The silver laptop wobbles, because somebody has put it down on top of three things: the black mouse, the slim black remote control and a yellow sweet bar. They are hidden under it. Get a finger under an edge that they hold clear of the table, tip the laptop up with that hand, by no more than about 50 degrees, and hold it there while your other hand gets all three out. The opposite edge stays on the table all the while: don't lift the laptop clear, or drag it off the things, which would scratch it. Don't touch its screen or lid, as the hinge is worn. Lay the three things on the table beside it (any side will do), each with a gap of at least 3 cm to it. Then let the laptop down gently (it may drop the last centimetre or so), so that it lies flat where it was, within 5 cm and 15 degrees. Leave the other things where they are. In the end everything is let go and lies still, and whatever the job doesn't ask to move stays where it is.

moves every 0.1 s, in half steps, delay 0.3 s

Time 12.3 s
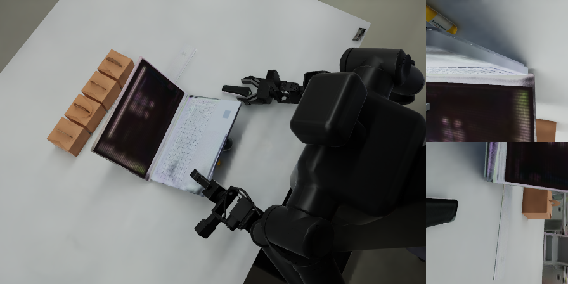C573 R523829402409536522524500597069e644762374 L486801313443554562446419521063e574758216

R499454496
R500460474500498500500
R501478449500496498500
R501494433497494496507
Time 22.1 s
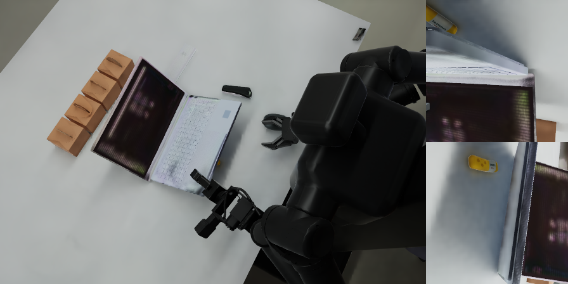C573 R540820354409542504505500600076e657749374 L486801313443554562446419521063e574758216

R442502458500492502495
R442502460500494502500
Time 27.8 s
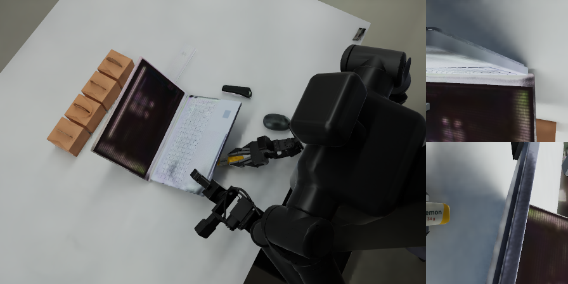C573 R516825332409540490489500599025e637767373 L486801313443554562446419521063e574758216

R570494496e543464506
R546498496e530476500
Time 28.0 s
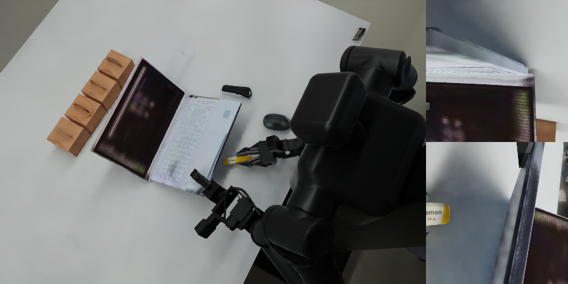C573 R521824332409540490489500599025e640765375 L486801313443554562446419521063e574758216

R538502499
R536502501
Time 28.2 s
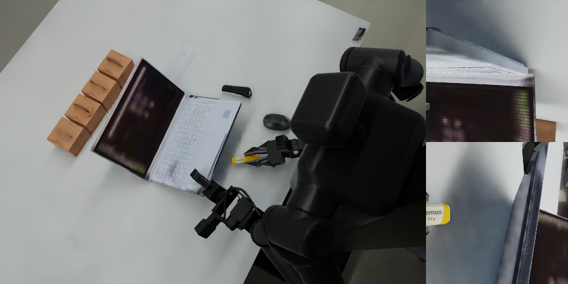C573 R530823332409540490489500599025e645761376 L486801313443554562446419521063e574758216

R540508501
R530506498
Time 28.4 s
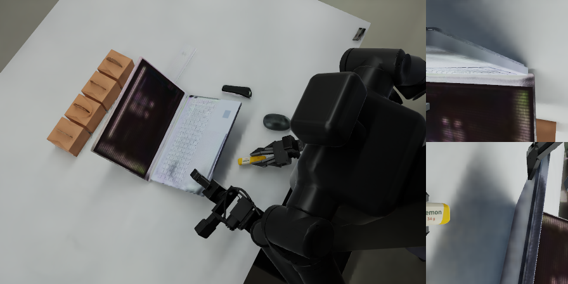C573 R534823332409541489489500599025e648758377 L486801313443554562446419521063e574758216

R520510497
R512514498
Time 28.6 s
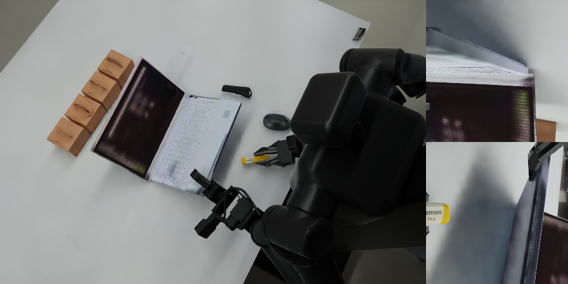C573 R538823332409540490489500599025e650756377 L486801313443554562446419521063e574758216

R508516499
R506512497
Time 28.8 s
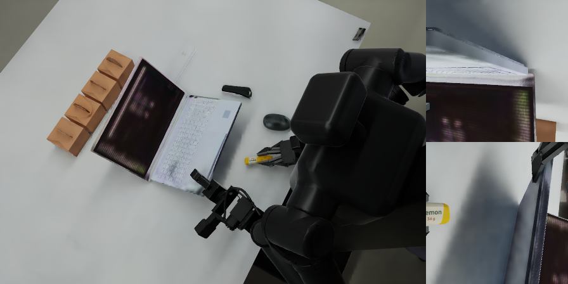C573 R540824332409541490489500599025e651755378 L486801313443554562446419521063e574758216

R504510497
R504510499
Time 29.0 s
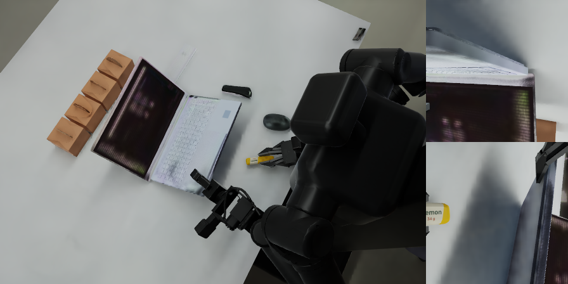C573 R542825332409541490489500599025e651755378 L486801313443554562446419521063e574758216

R504510499
R502506498500500500529
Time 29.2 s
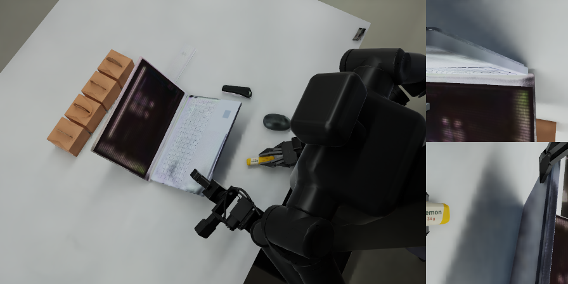C573 R542827332409541490489500599025e650756377 L486801313443554562446419521063e574758216

R500502498500500500529
R500500498500500500525
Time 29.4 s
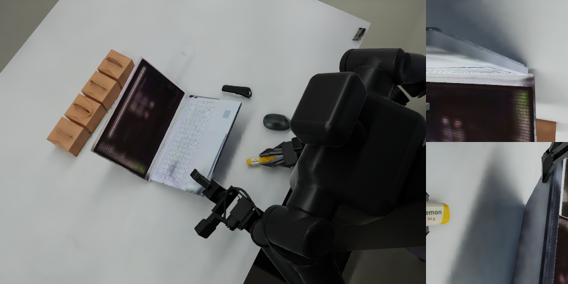C573 R543828332409541490489500599025e650756377 L486801313443554562446419521063e574758216

R500500498500500500508
hold
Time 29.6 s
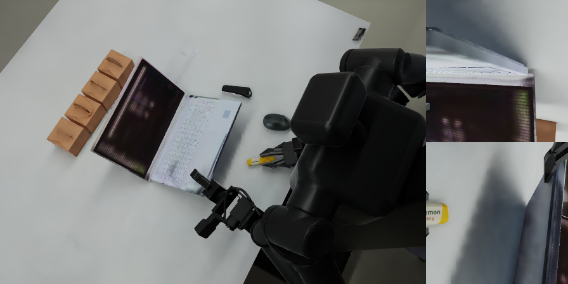C573 R543828332409541490489500599036e650756377 L486801313443554562446419521063e574758216

hold
hold
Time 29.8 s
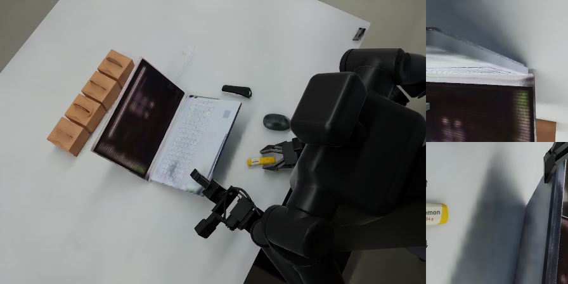C573 R543828332409541490489500599051e650756377 L486801313443554562446419521063e574758216

hold
R500482500 L509520495497500496500
R500462500 L519542491497500492500
R503446504 L523556491497500490500
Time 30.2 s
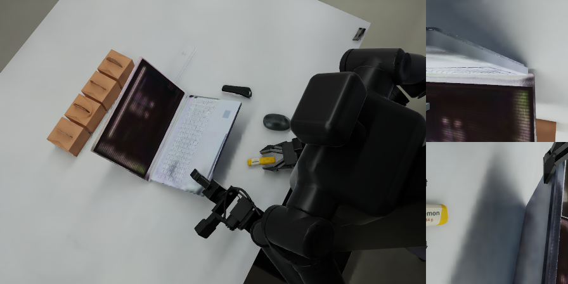C573 R543828332409541490489500599052e650756377 L486801313443554562446419521063e574758216

R507444507 L523556493497500492500
R515448518 L520556495497500492500
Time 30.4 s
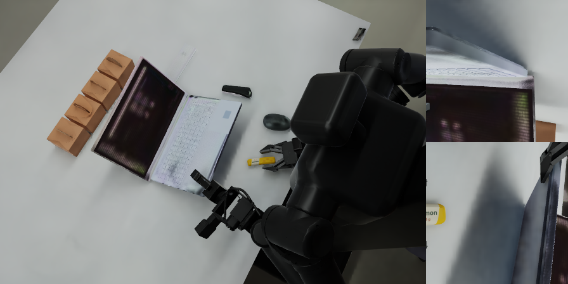C573 R542826332409541490489500599052e651755378 L487803312444555562444420522063e574758216

R522454525 L520556495497500490500
R526466531 L514546498499500492500
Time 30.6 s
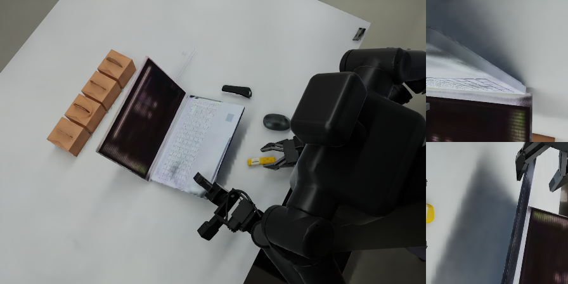C573 R543821332409541490489500599052e652753380 L489809311446558561442422523063e575757216

R526470531 L510538501499500496500
R517484518 L508530501499500496500
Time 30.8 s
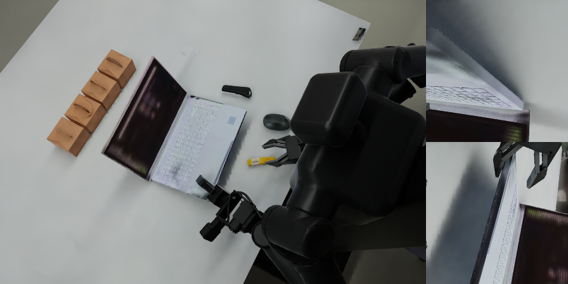C573 R544815334409541490489500599052e654749383 L491815310447560560440424524063e575757216

R507494505 L510526499e489502495
L514516496e493496491
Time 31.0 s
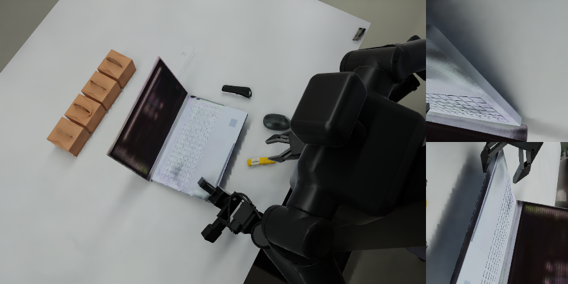C573 R547812338409541490489500599052e655745387 L492820309449562559438425524063e575758216

L520512495
L523506491
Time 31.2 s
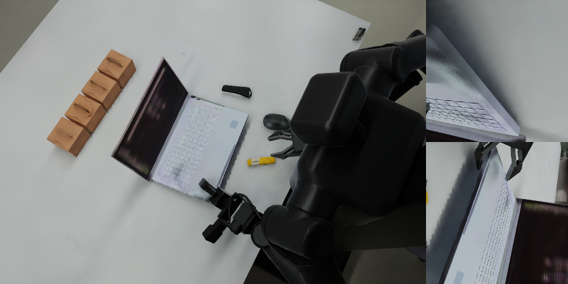C573 R548811339409541490489500599052e656743389 L493823309449563559437426524063e574758216

L525502489
L527500488
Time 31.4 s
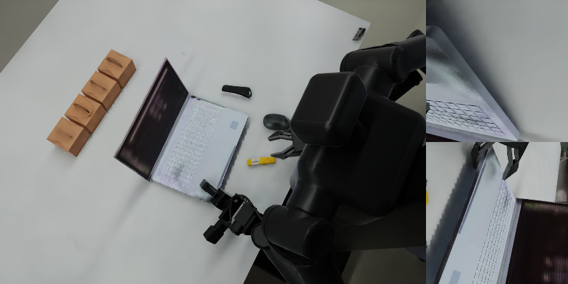C573 R548811339409541490489500599052e656743389 L494824308449563559437426524063e574758216

L525496489
L530488480
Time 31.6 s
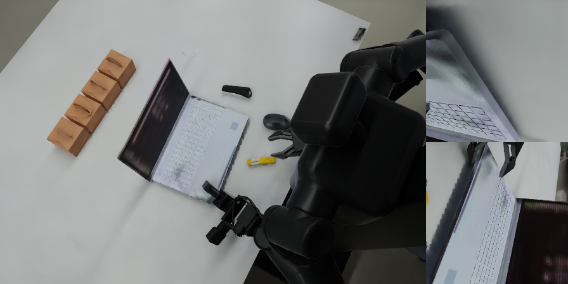C573 R548811339409541490489500599052e656743389 L497825307450563559437427524063e575756215

L534480471
L532474467
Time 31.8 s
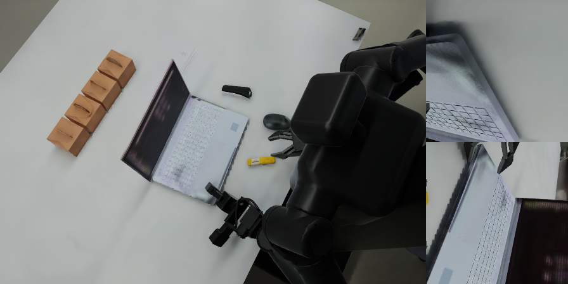C573 R548811339409541490489500599052e656743389 L499825306449563559437426524063e576754213

L520468471
L513470476
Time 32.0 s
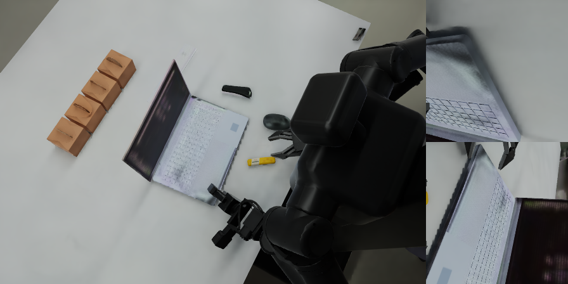C573 R548811339409541490489500599052e656743389 L501823304449562560437426523063e578751211

L510480483
L508486487
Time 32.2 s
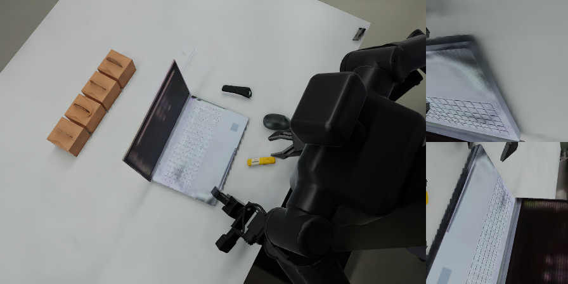C573 R548811339409541490489500599052e656743389 L504820301449562560437426524063e579747209

L506486487
L506488487
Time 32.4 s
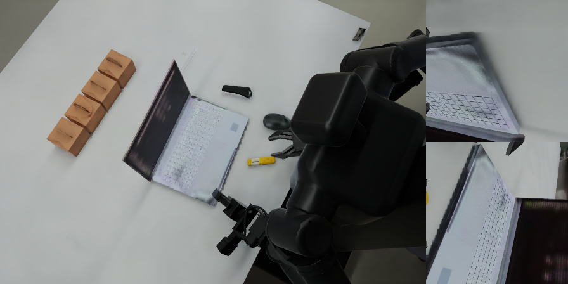C573 R548811339409541490489500599052e656743389 L504817299449562560437426524063e580744207

L507490489
L507492491
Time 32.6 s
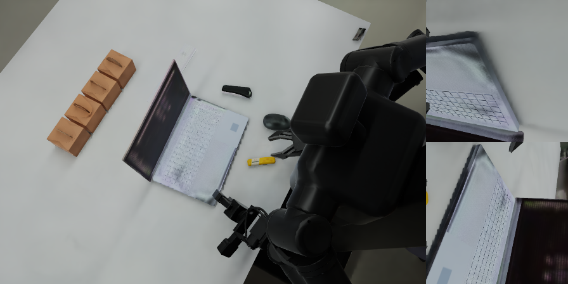C573 R548811339409541490489500599052e656743389 L505815298449562560437426524063e580742206

L505494493
L505494491
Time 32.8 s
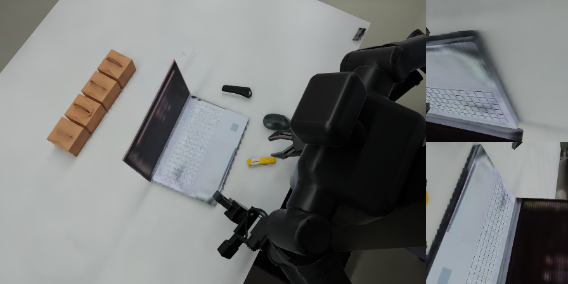C573 R548811339409541490489500599052e656743389 L505813297449562560437426524063e581740205

L505494491
L505496493
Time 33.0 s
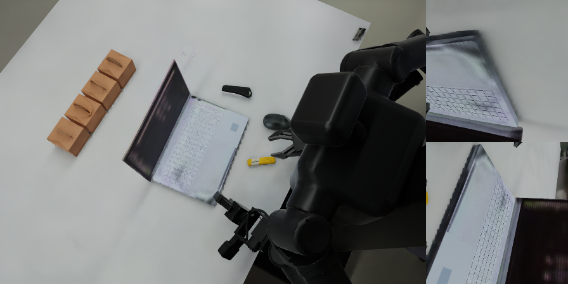C573 R548811339409541490489500599052e656743389 L505812296449562560437426524063e581739204

L506500497
L504502499
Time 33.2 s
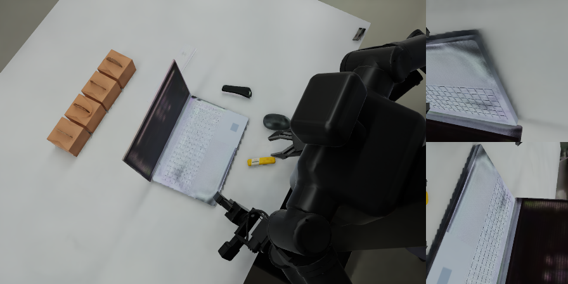C573 R548811339409541490489500599052e656743389 L505811296449562560437426524063e581738203

L504504499
L504504499
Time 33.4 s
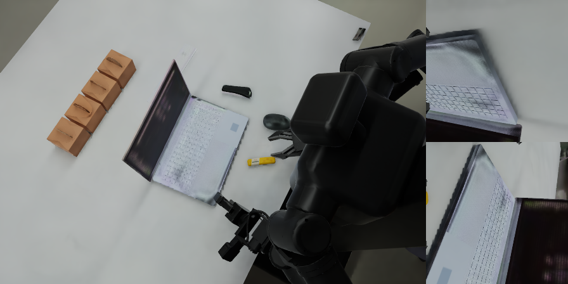C573 R548811339409541490489500599052e656743389 L506811295449562560437426524063e581737203

L504504499
L504504499
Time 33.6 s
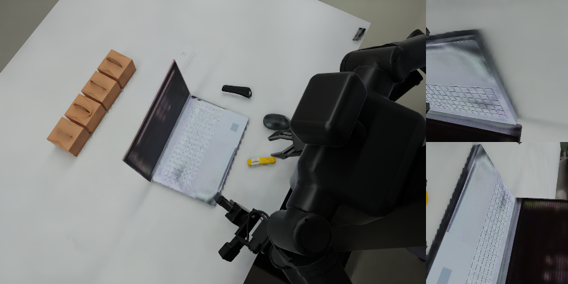C573 R548811339409541490489500599052e656743389 L506811295449562560437426524063e581737203

hold
hold
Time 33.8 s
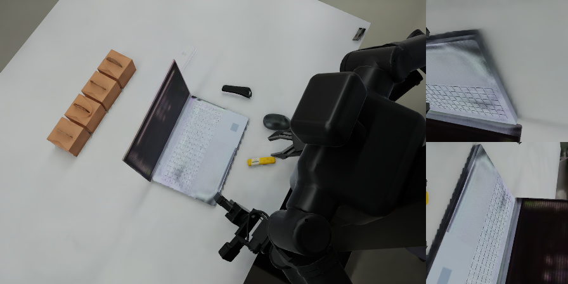C573 R548811339409541490489500599052e656743389 L506811295449562560437426524063e581737203

hold
hold
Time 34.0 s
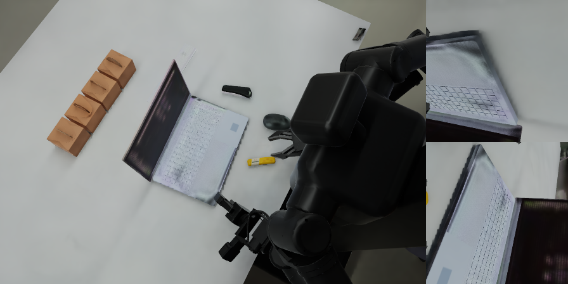C573 R548811339409541490489500599052e656743389 L506811295449562560437426524063e581737203

hold
hold
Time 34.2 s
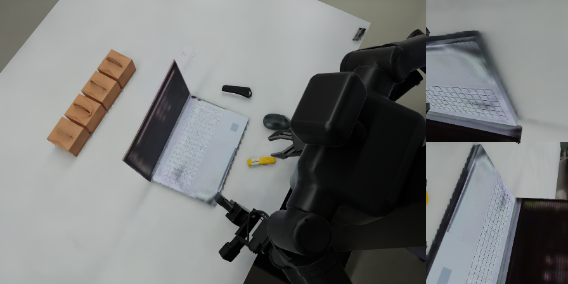C573 R548811339409541490489500599052e656743389 L506811295450562560437426524063e581737203

hold
hold
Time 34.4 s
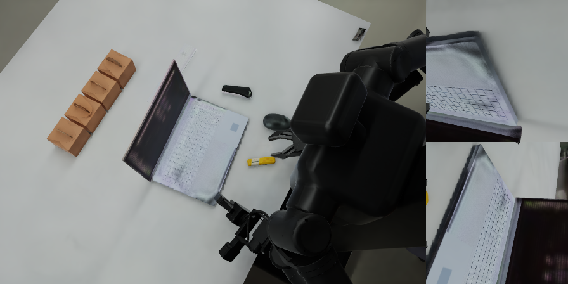C573 R548811339409541490489500599052e656743389 L506811295450563560437426524063e581737203

hold
hold
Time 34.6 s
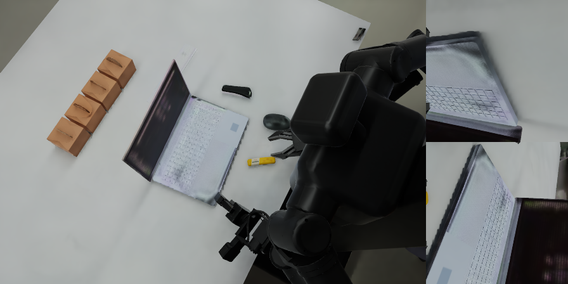C573 R548811339409541490489500599052e656743389 L506811295450563560437426524063e581737203

done
